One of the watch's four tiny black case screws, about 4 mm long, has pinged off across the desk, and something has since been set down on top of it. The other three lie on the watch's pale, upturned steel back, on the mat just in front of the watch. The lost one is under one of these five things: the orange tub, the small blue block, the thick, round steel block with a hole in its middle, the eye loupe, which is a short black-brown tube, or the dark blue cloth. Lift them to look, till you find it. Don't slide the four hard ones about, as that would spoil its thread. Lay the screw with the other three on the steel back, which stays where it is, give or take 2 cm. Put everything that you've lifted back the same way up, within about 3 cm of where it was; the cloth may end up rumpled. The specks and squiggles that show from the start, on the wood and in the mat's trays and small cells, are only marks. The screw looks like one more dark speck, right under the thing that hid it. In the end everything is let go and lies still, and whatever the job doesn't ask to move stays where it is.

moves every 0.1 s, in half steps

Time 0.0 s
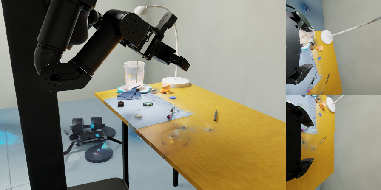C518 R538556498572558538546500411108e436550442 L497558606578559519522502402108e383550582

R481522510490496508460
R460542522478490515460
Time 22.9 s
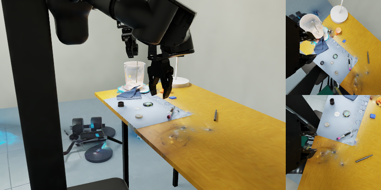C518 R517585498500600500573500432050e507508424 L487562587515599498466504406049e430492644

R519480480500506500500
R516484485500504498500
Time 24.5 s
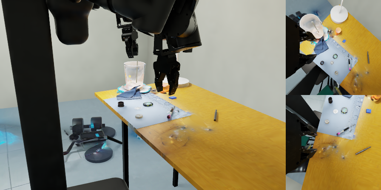C518 R522579492500600500569500427050e507501420 L487562587515599498466504406049e430492644

hold
hold
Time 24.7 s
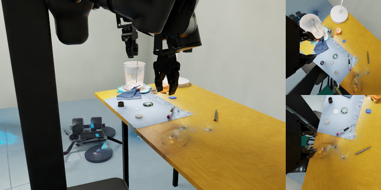C518 R522579492500600500569500427050e507501420 L487562587515599498466504406049e430492644

hold
hold
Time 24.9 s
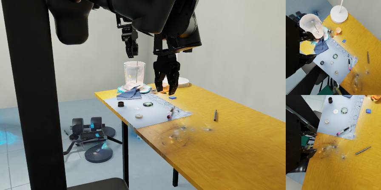C518 R522579492500600500569500427050e507501420 L487562587515599498466504406049e430492644

hold
hold
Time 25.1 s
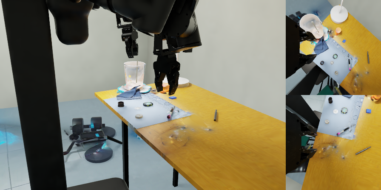C518 R522579492500600500569500427050e507501420 L487562587515599498466504406049e430492644

done
